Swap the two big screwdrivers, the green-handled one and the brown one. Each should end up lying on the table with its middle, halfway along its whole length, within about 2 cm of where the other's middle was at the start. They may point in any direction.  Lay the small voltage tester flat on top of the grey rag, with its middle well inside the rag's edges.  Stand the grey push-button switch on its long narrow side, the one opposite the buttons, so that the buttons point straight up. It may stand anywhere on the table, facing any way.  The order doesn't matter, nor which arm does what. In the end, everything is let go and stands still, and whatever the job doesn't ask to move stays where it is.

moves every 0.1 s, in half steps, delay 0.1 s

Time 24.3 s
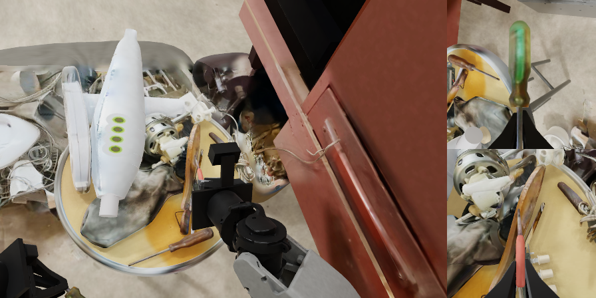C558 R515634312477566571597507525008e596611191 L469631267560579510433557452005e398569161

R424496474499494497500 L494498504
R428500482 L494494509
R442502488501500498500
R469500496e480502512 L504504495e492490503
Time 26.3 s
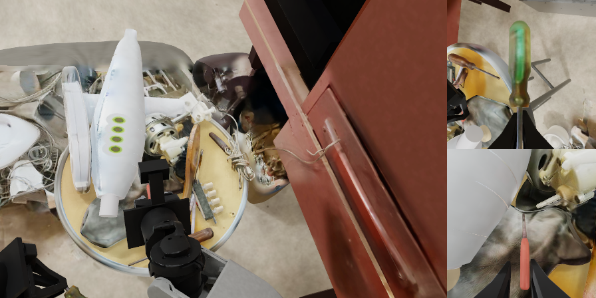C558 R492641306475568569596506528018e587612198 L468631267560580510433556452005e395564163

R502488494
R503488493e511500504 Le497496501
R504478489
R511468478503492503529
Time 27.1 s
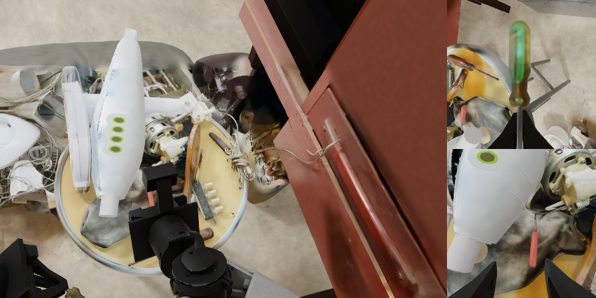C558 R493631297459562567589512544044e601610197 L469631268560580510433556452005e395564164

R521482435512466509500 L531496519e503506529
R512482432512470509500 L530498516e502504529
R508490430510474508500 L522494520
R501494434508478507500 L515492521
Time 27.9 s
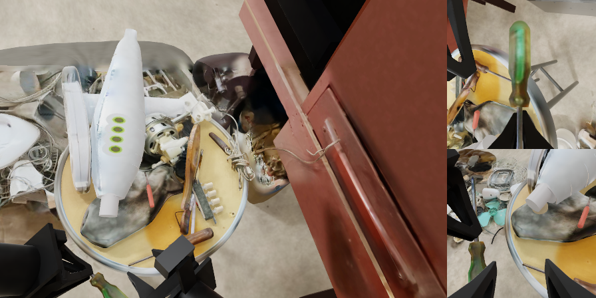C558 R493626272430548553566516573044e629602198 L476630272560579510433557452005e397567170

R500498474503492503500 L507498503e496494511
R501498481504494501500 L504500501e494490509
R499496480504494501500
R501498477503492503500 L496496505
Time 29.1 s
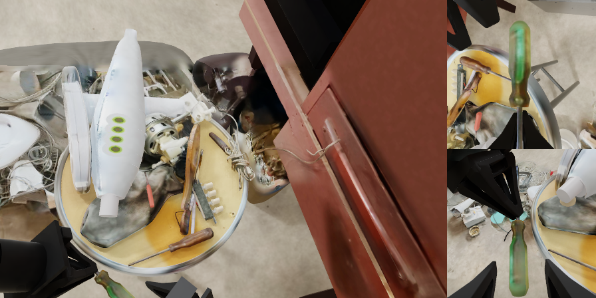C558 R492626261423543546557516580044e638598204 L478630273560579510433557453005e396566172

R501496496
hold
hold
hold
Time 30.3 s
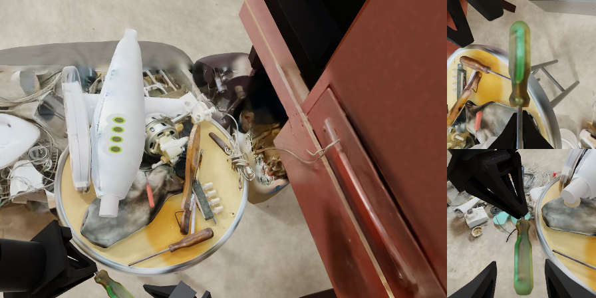C558 R491628263422543546557516581042e637599208 L478630273560579510433557453005e396565172

R440526536
R447520526
R460514520
R474508511
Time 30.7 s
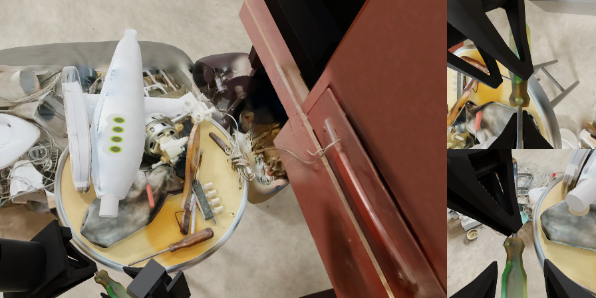C558 R482633269422542547557516581042e629603211 L478630273560579510433557453005e396565172

R483504504
R491502501500500500460
R493500497500500500460 Le494492504
R496500499500500500472 Le494492504
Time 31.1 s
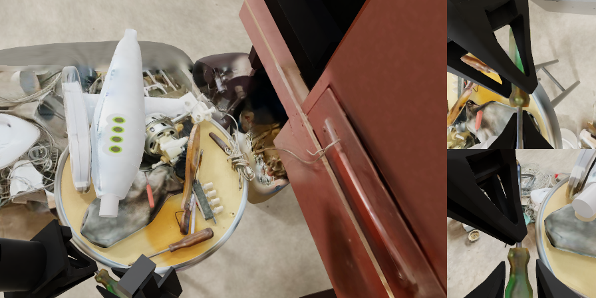C558 R480633269421542545556516581025e626604212 L478630273560579510433557452005e396565173

R497500501500500500476
R496498500500500500476
R496500499500500500476
L500500500500500500527
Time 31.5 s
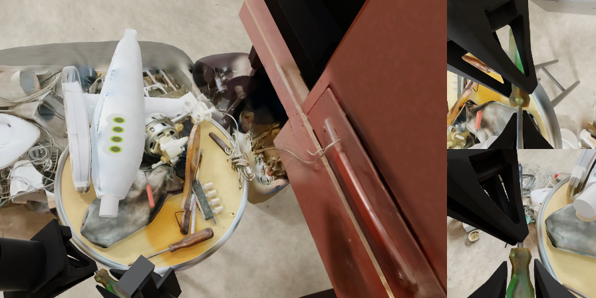C558 R480633269421542546556516581024e626604212 L477630273560579510433557453005e395564173

L501500498500500500527
L501502498498500499521
hold
hold
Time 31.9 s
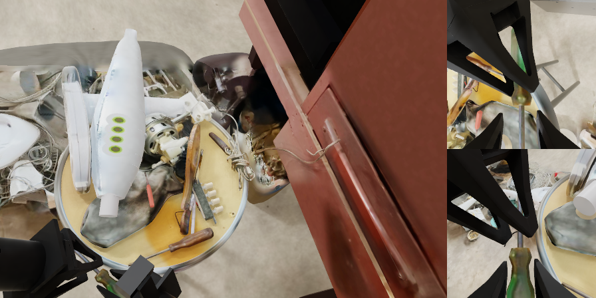C558 R480634269422543546556516581024e626604211 L478629273561579510433557452031e395564173

hold
hold
R504496500 L494490498
R508496497 L484480496
R519492490 L471468497
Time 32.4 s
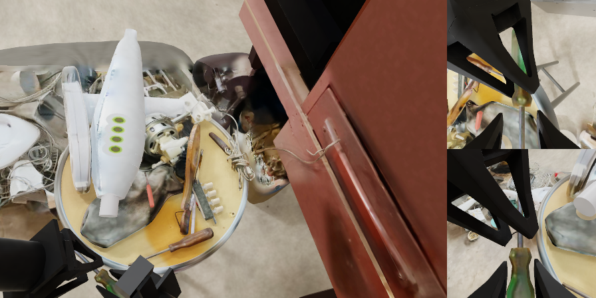C558 R480633269421542546556516581024e627604211 L477629273561579510434557451031e394563173

R529490488 L467462497
R526498489 L476472501
R530490490502500501490 L481478499
R533474494503502503490 L483478495
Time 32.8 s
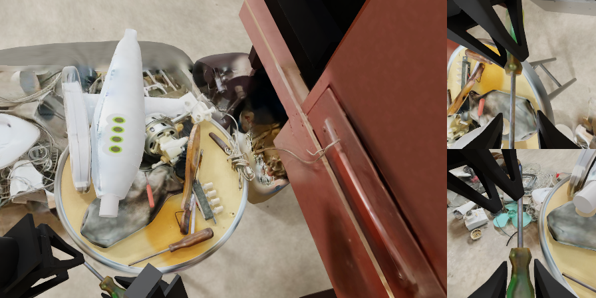C558 R483631266421542545555517582024e630602210 L471623273560579511434557451031e392559171

R529472497505502504490 L491482496
R522486500 L487496499
R513490501502500501490 L493500501
R512486503
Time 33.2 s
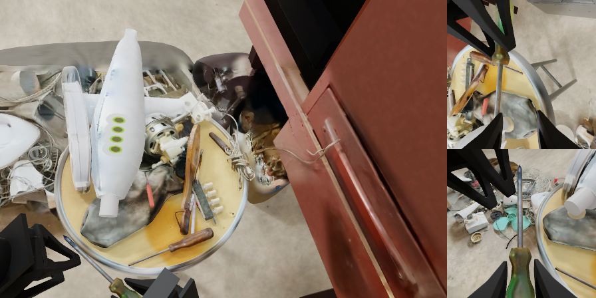C558 R487626265420539546555516582024e634600210 L471621272561579510434557451031e391558170

R512488503501500503490
R509496499 Le495490502
R507502499 Le495490502
R504504500 L497498503
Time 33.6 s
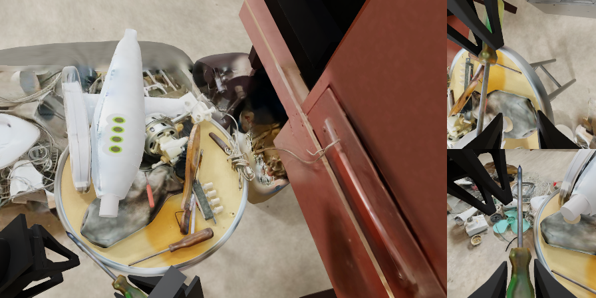C558 R488624266420537547555516582024e635600210 L471621271560579509433556452031e391557170

R504502501 L499498504
R504502501
R504502501
hold
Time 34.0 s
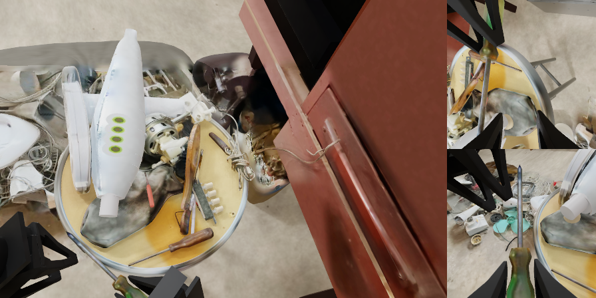C558 R488624266420537547555516582024e636600210 L471621272560579510433557452031e391557171

hold
hold
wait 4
R500500504e497502497
R500496515500504500490e492504493
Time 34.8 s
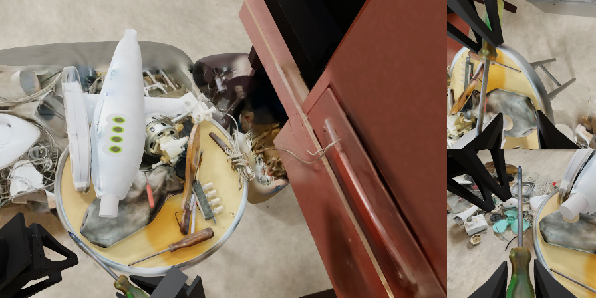C558 R488625267420537547556516582024e635600209 L471621272560579510433557452031e391557171

R501492530503508499490e483510484
R502488544503512497490e473514476
R506486556503516497490e463518468
R513488565501520496490e457520461
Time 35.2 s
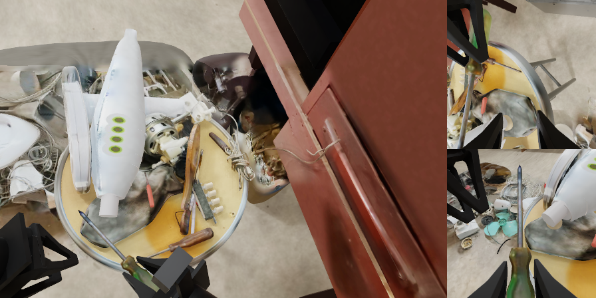C558 R490622276425538554562513578024e632602206 L471621272560579510433557452031e391557171

R521492571500522496490e452520457
R530494576499526493490e448520453
R542498577499528493490e445518450
R552502575497528492490e443516447
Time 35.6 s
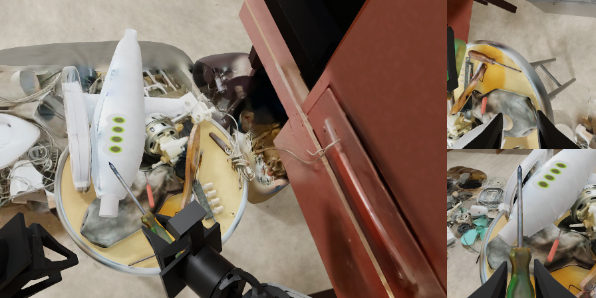C558 R497620293437540567575509566024e623605198 L471621272560579510433557452031e391557171

R563510568495528491490e444512445
R571518560493530491490e443510447
R576524552491528490490e445506450
R576528541489526489490e448504453
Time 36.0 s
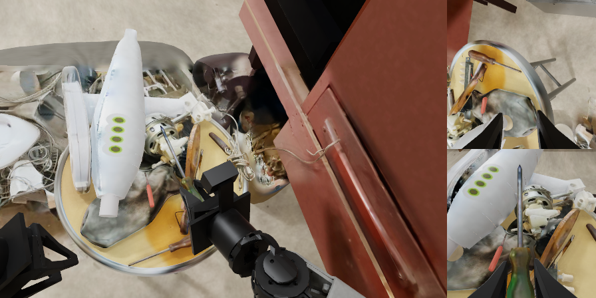C558 R513622307455546576587504549024e614607189 L471621272560579510433557452031e391557171

R575528532490526492490e452502457
R567528522490522492490e459500462
R557526514490518492490e465500469
R542520508491514494490e473500476
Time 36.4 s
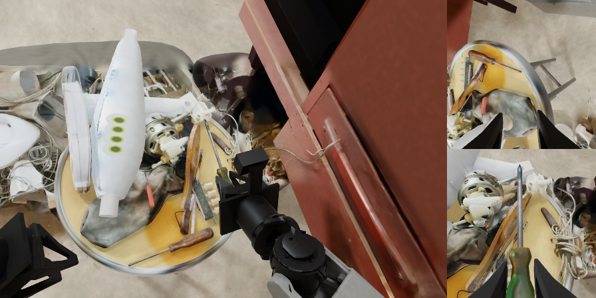C558 R528627314471554579594501534024e606607182 L471621272560579510433557452031e391557171

R523512503496508499490e483500484
R507506499e490500492
R499504497
R498502499
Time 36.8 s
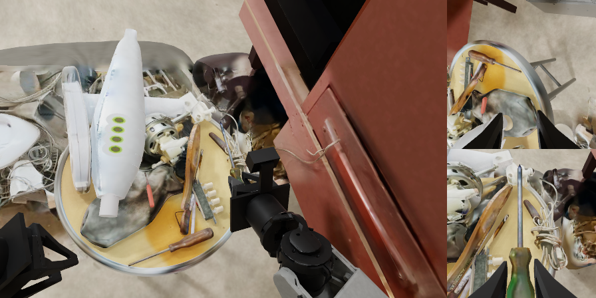C558 R531629314474555579595500531024e604607180 L471621272560579510433557452031e391557171

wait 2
R497510503496500499490e495504507
R492532514488500497490e488510525
R488556525479500494490e481516548
R486564542475500492490e473520569
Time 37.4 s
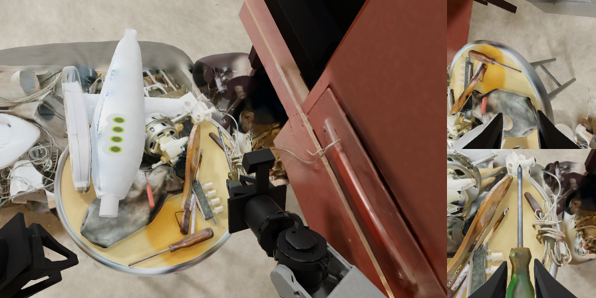C558 R530636315476562574595500531024e602608184 L471621272560579510433557452031e391557171

R484558545475500492490e470518574
R486546540479500494490e473514567
R490526530489500496490e482508545
R494510515e492504520
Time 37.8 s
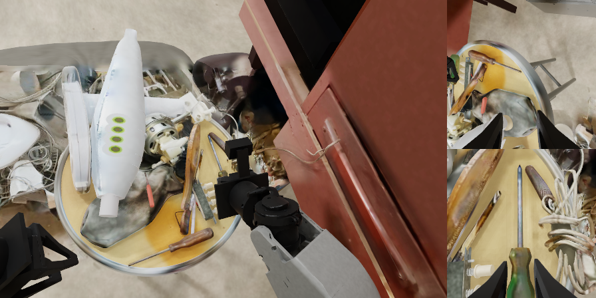C558 R528646322479573565595500531024e598611194 L471621272560579510433557452031e391557171

R499502504
hold
hold
hold
R500500500498500499514 L508496501494490498511
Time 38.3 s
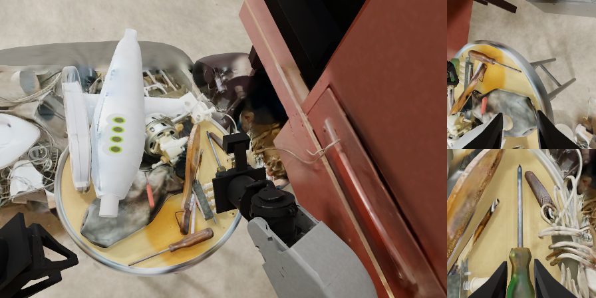C558 R528646323479573565595500531024e597611197 L471621272560579510433557452031e391557171

R500500500498500499508 L517494505489482496511
R501486496502500501506 L526492506481476493506
R504472491506500502500e528496500 L531490508478472489500
R503462477505498504500e543492494 L537488510478470489500
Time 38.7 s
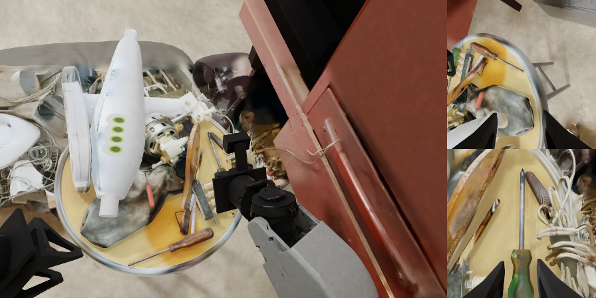C558 R528643323479572566596501530030e599611196 L473620273562577511446553435042e391558172

R507464466506494502500 L535488510478470491500
R506474447506492500500 L534488507478472489500
R497484428504490500500 L534488507480474490500
R497496443501492498500e554484478 L524492505487484495500
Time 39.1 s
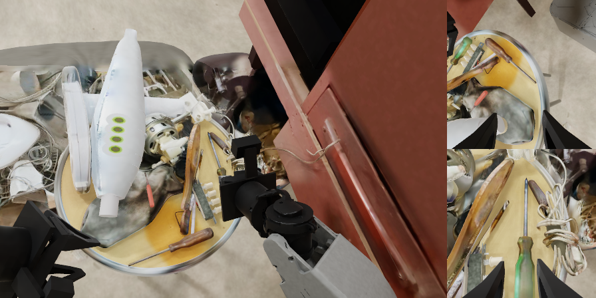C558 R528636313475569568594501534030e607609192 L479618276564575514465545418042e392560174

R500498446502492501480e558482484 L525494501485482494500
R503492443504490500480 L528492505482474491500
R507492455503494499487 L525492503488482493500
R504506452 L527494502486484492500
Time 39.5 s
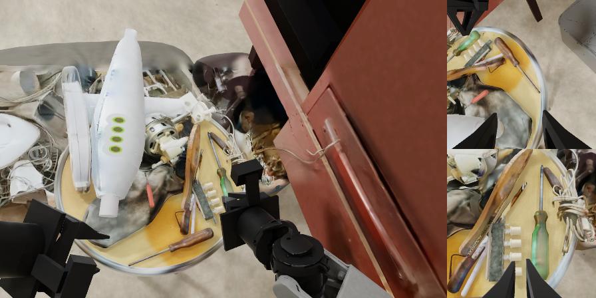C558 R528635303471568568592501538010e616606187 L483617276565574515479537410042e394562175

R502506447500496500500e540482481 L529490507480474492500
R500500451e544482487 L535488510478470489500
R507506455 L538486508478472489500e523532503
R508506480 L539490505477470489500e523534501
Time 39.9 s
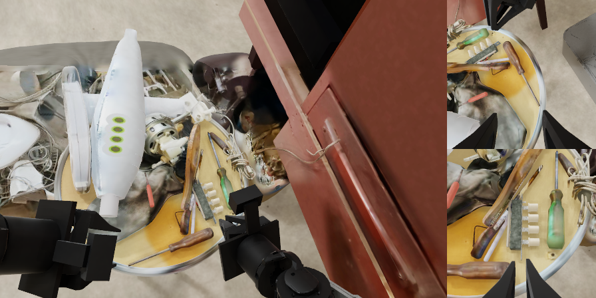C558 R527636293469568567591501541010e621603183 L487615279566573518500524403042e396565176

R505502493 L540492503478472489500
L529496497486484492500
Re516498519 L523496501490486494500
Re518498524 L517492507490484494500
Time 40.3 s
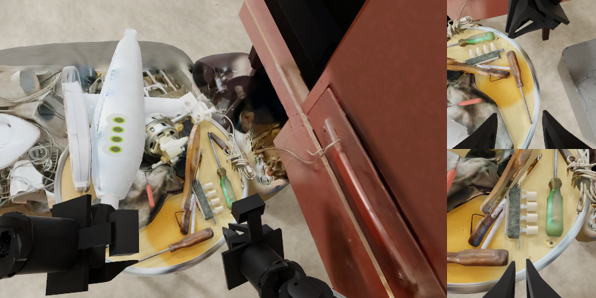C558 R528637292470568567592502540010e624602182 L492614279567572520516512402042e399570176

R500498504 L519490506488484493500
R499496504 L522494500490488494500
L522494500491488494500
Re512500518 L519494501490486494500
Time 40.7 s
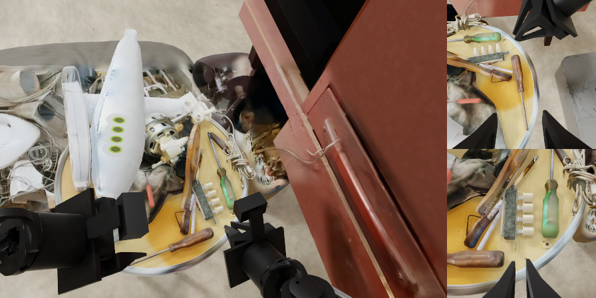C558 R529636293470568567591500541010e626601185 L494613281567571522527505404042e401572176

Re515498521 L520494504490486494500
L515496500495494496500
R506500502 L512496498
L505496498
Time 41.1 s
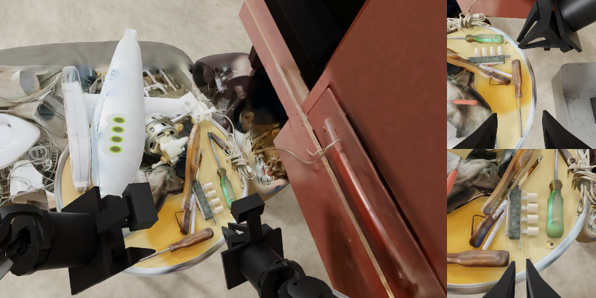C558 R528636292469568566591501541010e627601186 L497612281567571523532500405042e402574176

L503498499
hold
L503498499
hold
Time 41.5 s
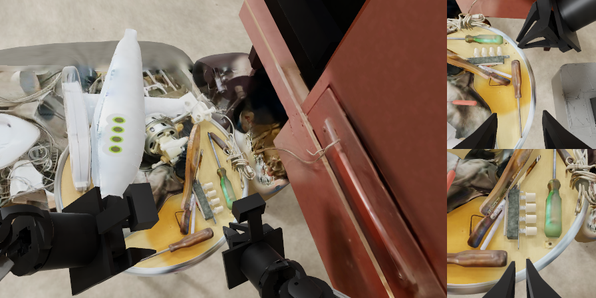C558 R528636292470568567591501541010e627602187 L496612281567571523532500405042e402574176

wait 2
R494516510498502499500e486508507
R482542529495502496500e467520523
R479550537495502496500e460522529
R481526520e472514517
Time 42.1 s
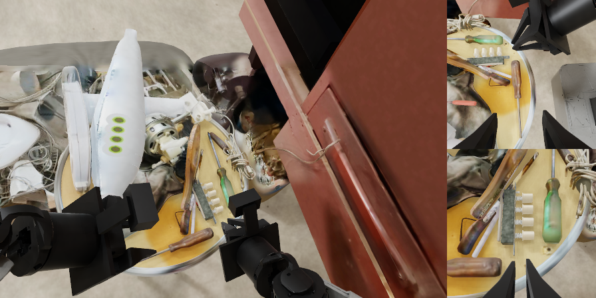C558 R527642298473570566592499539010e625603189 L497612281567571523532500405042e402574176

R491504505
R496502494
R498504495
R498504495
R498504495
R498502495
R497502497
hold
